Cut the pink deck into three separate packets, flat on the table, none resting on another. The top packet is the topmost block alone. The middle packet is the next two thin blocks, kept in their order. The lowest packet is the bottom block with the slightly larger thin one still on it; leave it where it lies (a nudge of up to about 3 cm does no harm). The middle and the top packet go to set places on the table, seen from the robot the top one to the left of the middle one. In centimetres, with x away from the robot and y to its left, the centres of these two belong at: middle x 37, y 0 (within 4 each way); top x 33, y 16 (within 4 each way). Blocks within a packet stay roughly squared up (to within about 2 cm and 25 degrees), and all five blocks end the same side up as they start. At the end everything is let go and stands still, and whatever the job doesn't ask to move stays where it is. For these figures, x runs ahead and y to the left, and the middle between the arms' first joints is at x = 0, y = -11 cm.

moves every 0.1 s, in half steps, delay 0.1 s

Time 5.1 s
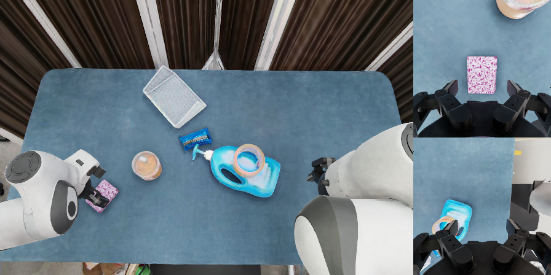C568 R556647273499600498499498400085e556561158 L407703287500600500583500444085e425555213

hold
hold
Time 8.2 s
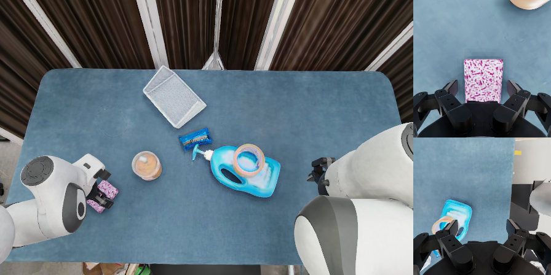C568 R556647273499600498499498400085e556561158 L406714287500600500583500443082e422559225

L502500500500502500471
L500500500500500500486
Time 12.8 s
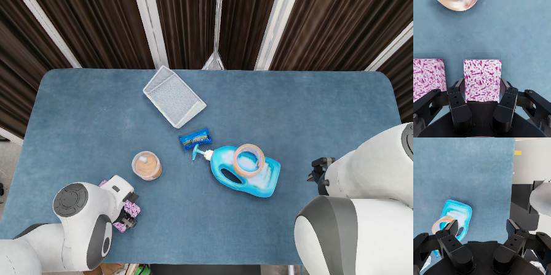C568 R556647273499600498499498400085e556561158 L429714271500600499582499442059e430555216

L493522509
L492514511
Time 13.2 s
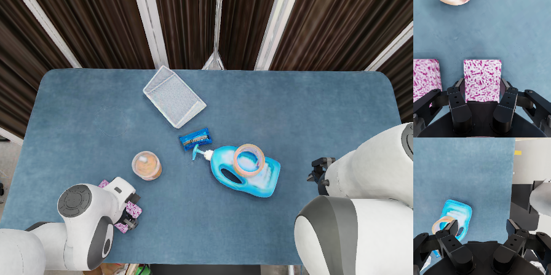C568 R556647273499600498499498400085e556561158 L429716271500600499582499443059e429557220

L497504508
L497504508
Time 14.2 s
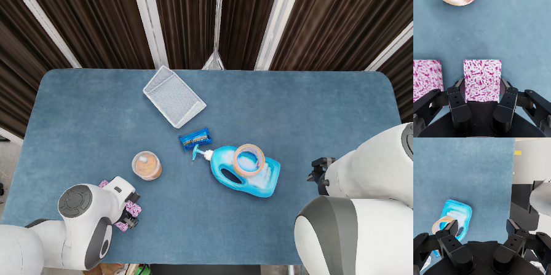C568 R556647273499600498499498400085e556561158 L428717272500600500582500443059e428557221

L500498500500500500525
L500496500500500500525
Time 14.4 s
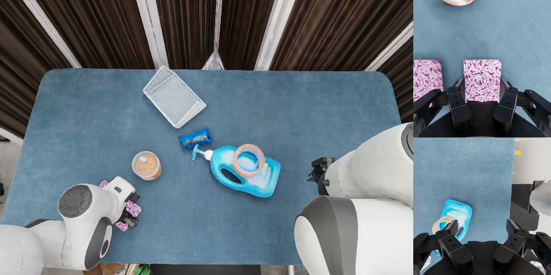C568 R556647273499600498499498400085e556561158 L428717272500600500582500443071e428557221

L500496500500500500514
L500478500
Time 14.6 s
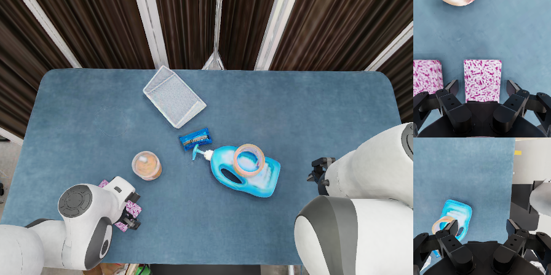C568 R556647273499600498499498400085e556561158 L428717272500600500582500443084e428557221

L500462500
L482426511
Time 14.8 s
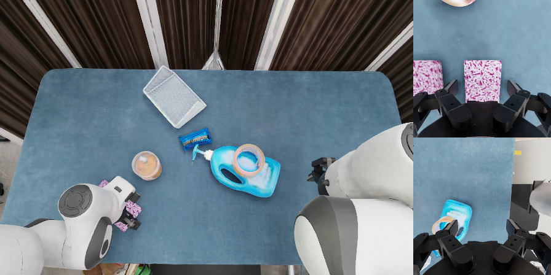C568 R556647273499600498499498400085e556561158 L429717272500600500583500444085e428557221

L462392525
L421396553
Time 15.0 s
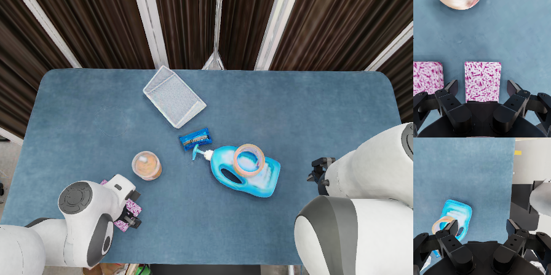C568 R556647273499600498499498400085e556561158 L428714274500600499583499444085e429556217

L392410572
L388456570
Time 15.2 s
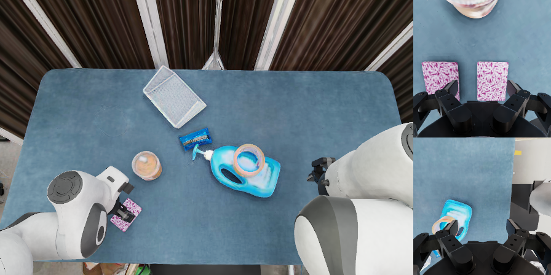C568 R556647273499600498499498400085e556561158 L421706280499600500583501444085e429555212

L398500561
L433536538496504497500
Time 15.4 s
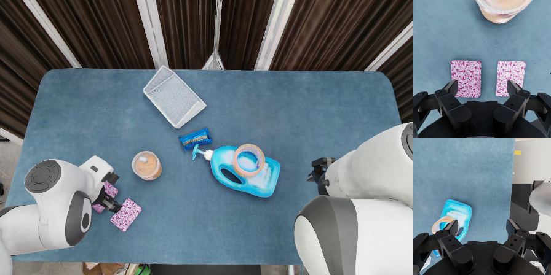C568 R556647273499600498499498400085e556561158 L410703286499600503584502445085e426555213

L464558523494506497500
L486562512494506497500
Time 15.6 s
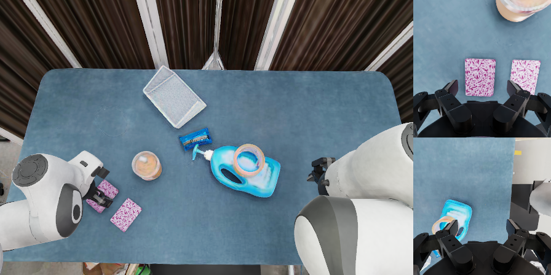C568 R556647273499600498499498400085e556561158 L408706287499600502584502446085e425556217

L497554508496506497500
L497538504498506498500
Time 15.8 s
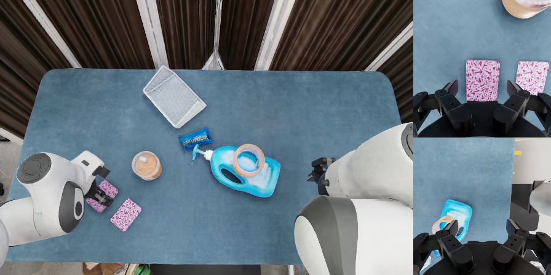C568 R556647273499600498499498400085e556561158 L408711288500600500584500445085e423558222

L495524503
L495512503
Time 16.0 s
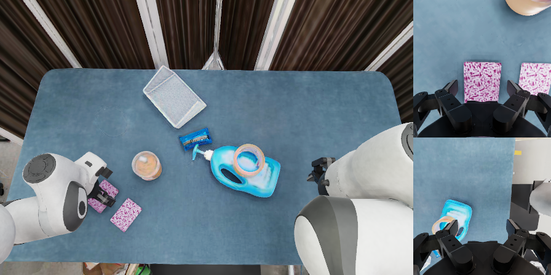C568 R556647273499600498499498400085e556561158 L408714288500600500584500445085e422559226

L495504503
L496500501
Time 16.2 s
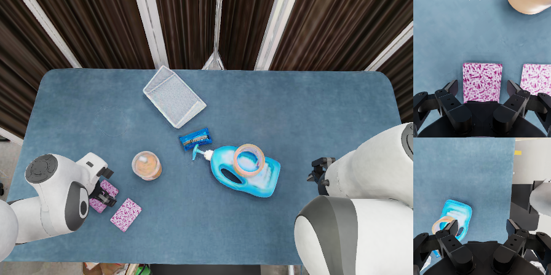C568 R556647273499600498499498400085e556561158 L408715288500600500584500445085e422560227

L496500501
L496498501
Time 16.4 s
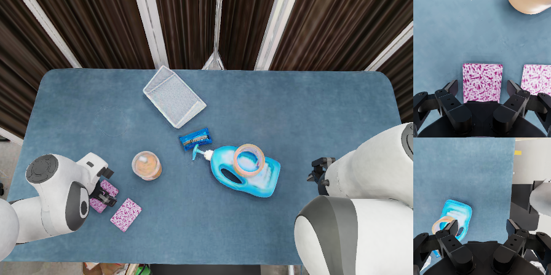C568 R556647273499600498499498400085e556561158 L408715288500600500584500445085e421560228

L496498501
L494496501
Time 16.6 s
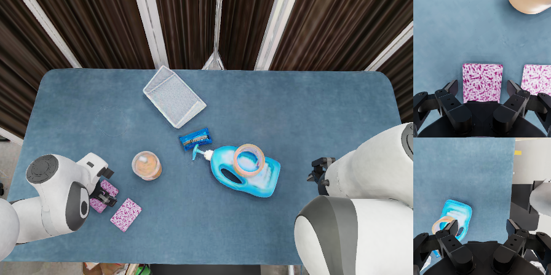C568 R556647273499600498499498400085e556561158 L408716288500600500584500445085e421560228

L494496501
L494496501
L496496499
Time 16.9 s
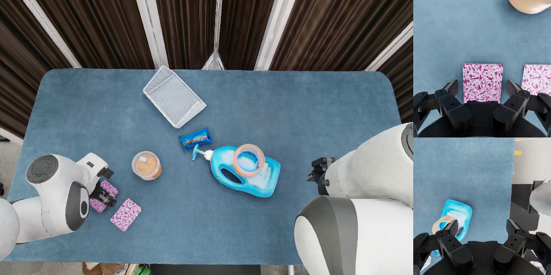C568 R556647273499600498499498400085e556561158 L407715288500600500583500444085e421560228

L498496500
hold
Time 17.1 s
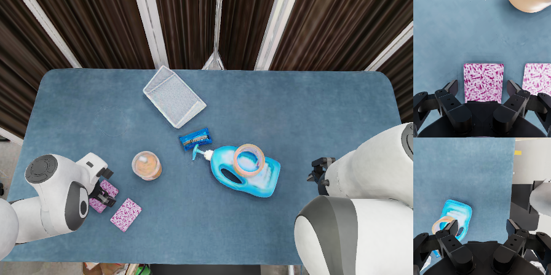C568 R556647273499600498499498400085e556561158 L407715288500600500582500443085e421560228

hold
hold
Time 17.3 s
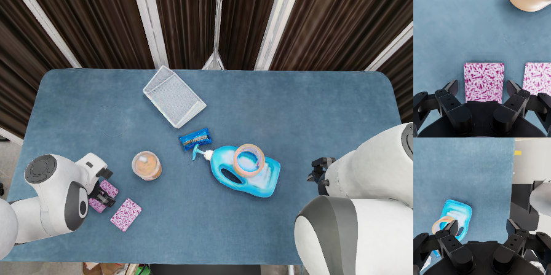C568 R556647273499600498499498400085e556561158 L407715288500600500582500443085e421560228

hold
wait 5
L502498500500498500468
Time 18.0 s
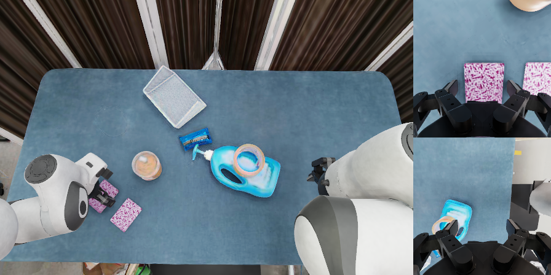C568 R556647273499600498499498400085e556561158 L407715288500600500582500443085e421560228

L502498500500498500468
L500498498500498500471
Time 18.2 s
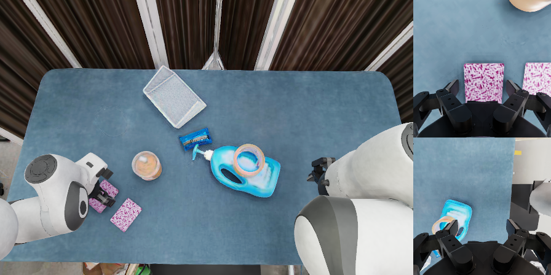C568 R556647273499600498499498400085e556561158 L407715288500600500582500443067e421560227

L500498498500498500486
L501500496500498500494
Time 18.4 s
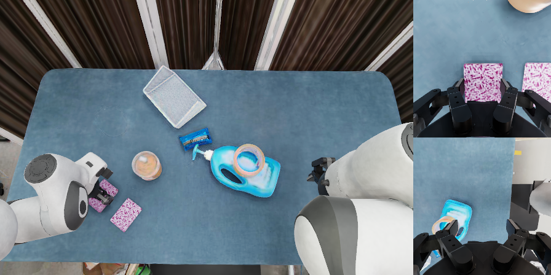C568 R556647273499600498499498400085e556561158 L407715289500600500582500443059e421560227

L501502494498498500494
L501502494498498500494
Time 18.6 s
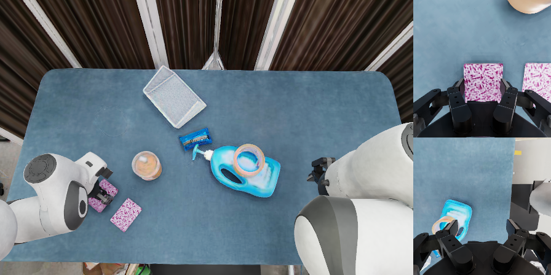C568 R556647273499600498499498400085e556561158 L407715289500600500582500443059e421560227

L501502494
L501502494
L501502494
L501502496
L501488496
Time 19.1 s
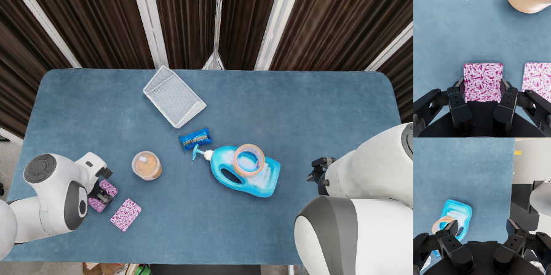C568 R556647273499600498499498400085e556561158 L407715288500600500582500443059e421560227

L500472498
L503440496
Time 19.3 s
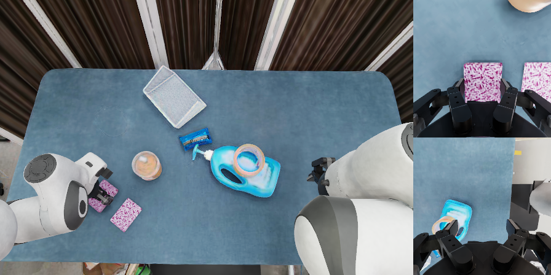C568 R556647273499600498499498400085e556561158 L407715288501600499582499443059e421560227

L507410497
L520398489
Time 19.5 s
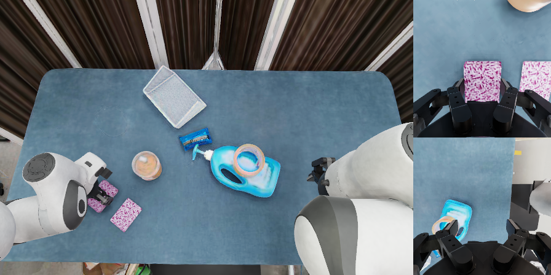C568 R556647273499600498499498400085e556561158 L407712288501600498583498444059e423558223

L536398479
L543422472
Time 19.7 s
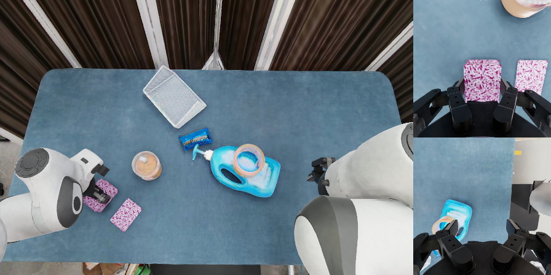C568 R556647273499600498499498400085e556561158 L408705288501600498583498444059e425556217

L546446467
L534470473
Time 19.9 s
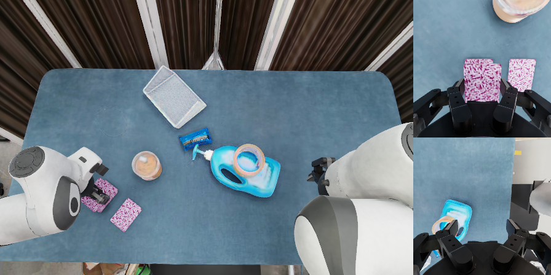C568 R556647273499600498499498400085e556561158 L411700286501600499583499444059e427554210

L523484481
L514492490
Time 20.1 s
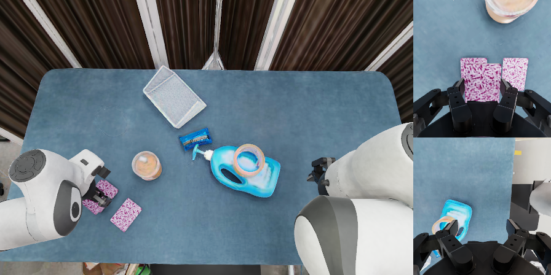C568 R556647273499600498499498400085e556561158 L412699284500600499582499443059e428554207

L509492495
L508492499
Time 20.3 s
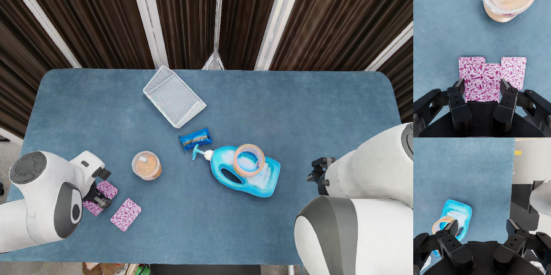C568 R556647273499600498499498400085e556561158 L412699284500600499582499443059e428554207

L508492499
L506492499
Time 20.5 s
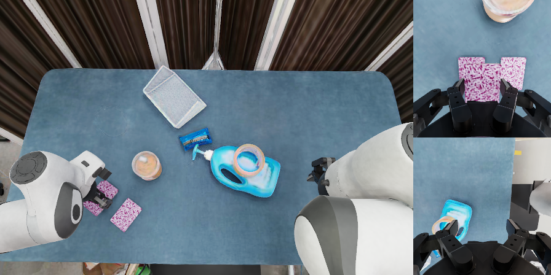C568 R556647273499600498499498400085e556561158 L413699284500600499583499444059e428554207

L504494499
L500496498
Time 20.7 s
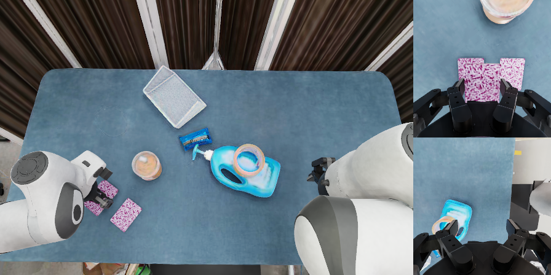C568 R556647273499600498499498400085e556561158 L414698284500600500583500444059e429553206

hold
hold
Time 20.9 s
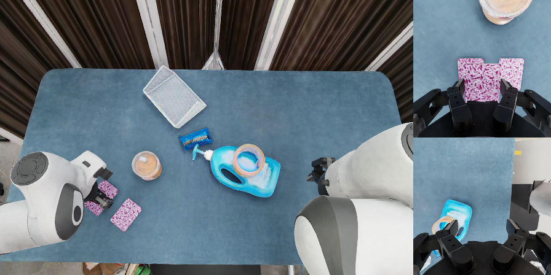C568 R556647273499600498499498400085e556561158 L414698284500600500583500444059e429553205

hold
hold
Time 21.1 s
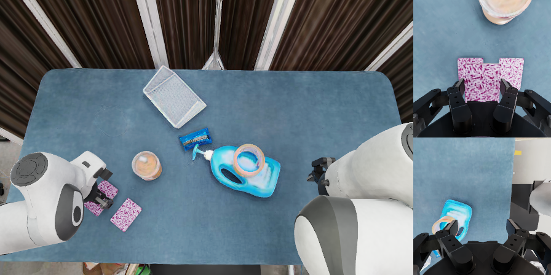C568 R556647273499600498499498400085e556561158 L414698284500600500583500444059e429553205

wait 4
L520502501
L538502502
L587502501
L627502501
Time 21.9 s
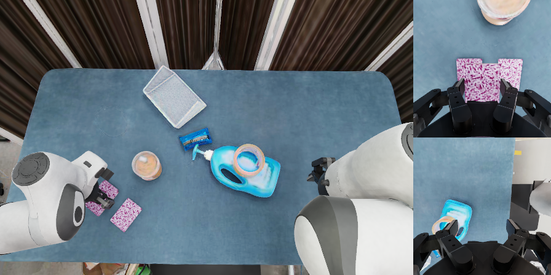C568 R556647273499600498499498400085e556561158 L417698284500600500583499444059e430553205

L664500501
L680498499
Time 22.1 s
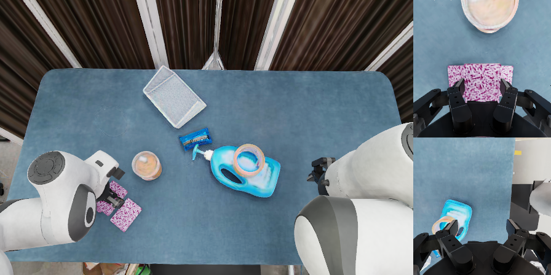C568 R556647273499600498499498400085e556561158 L428698284500600499583499444059e432553205

L682502498
L680508499
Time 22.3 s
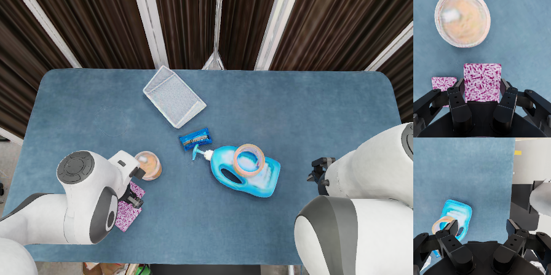C568 R556647273499600498499498400085e556561158 L446698283500600499582500443059e435553205

L657532506
L638558513
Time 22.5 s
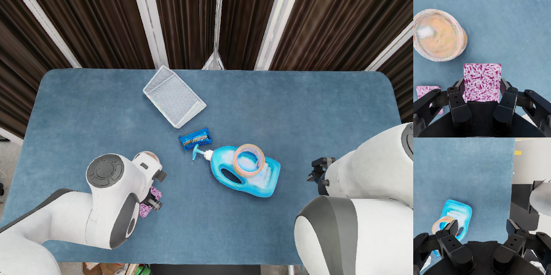C568 R556647273499600498499498400085e556561158 L455698282499600500583501444059e436554205

L595582516
L560600519
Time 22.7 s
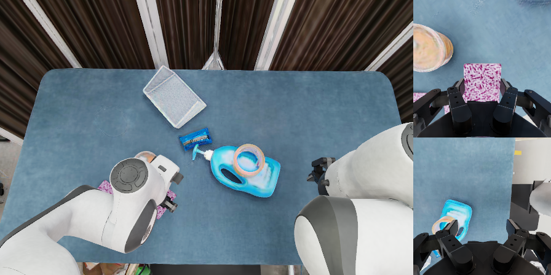C568 R556647273499600498499498400085e556561158 L464701281498600502583502444059e438554209

L533596519
L521586519
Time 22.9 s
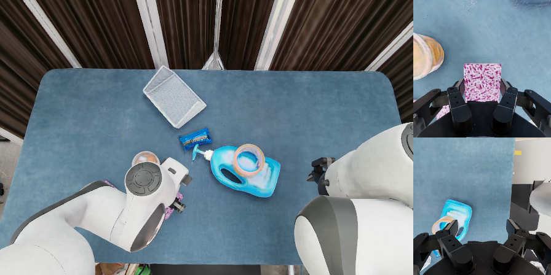C568 R556647273499600498499498400085e556561158 L466706281499600501583502444059e438556216

L515566521
L515552521
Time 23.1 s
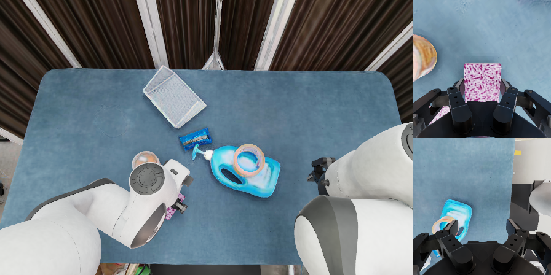C568 R556647273499600498499498400085e556561158 L466712282499600499583500445059e437558223

L515538519
L516532517
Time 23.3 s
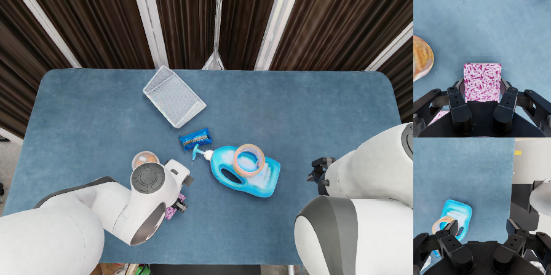C568 R556647273499600498499498400085e556561158 L466713282499600499583500445059e438559225

L514526514
L514526514
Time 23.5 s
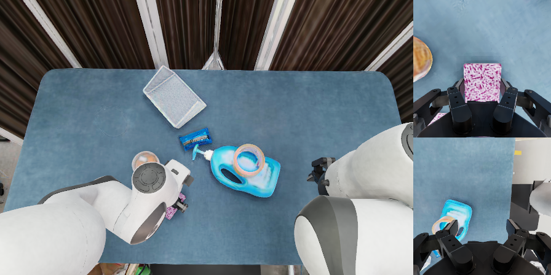C568 R556647273499600498499498400085e556561158 L466714282499600499583500445059e438559226

L512524514
L512522514
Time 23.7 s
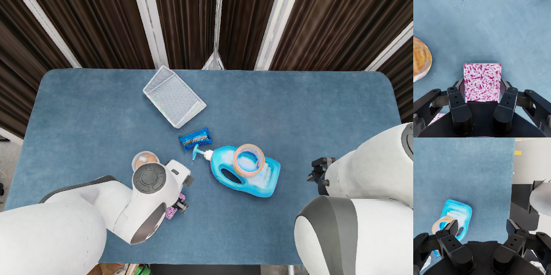C568 R556647273499600498499498400085e556561158 L466714282499600499583500445059e438560226

L514520514
L514520514
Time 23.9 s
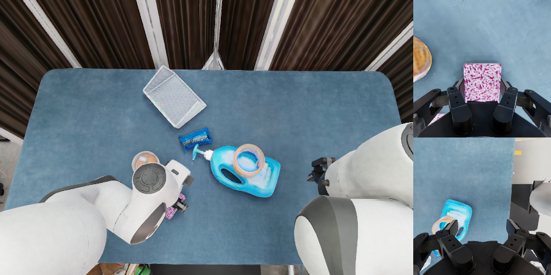C568 R556647273499600498499498400085e556561158 L466714282499600499583500445059e438560226

L514520514
L512520512
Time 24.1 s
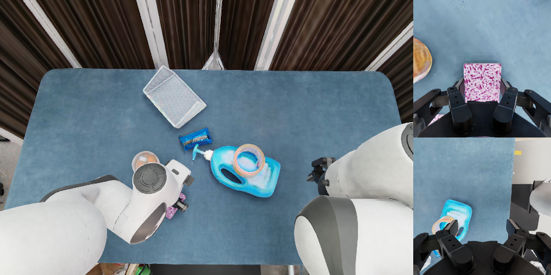C568 R556647273499600498499498400085e556561158 L467715283499600500583501444059e438560227

L509518507
L504512503
